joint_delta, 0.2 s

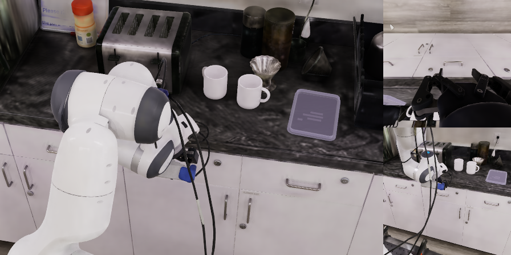R joints -11 28 9 -134 12 187 -19, 609 -29 -17, 42 2 -91, -4 100 1, 89. Camera -483 -349 1178, 71 17 -68, 24 -97 0

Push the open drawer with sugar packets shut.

done
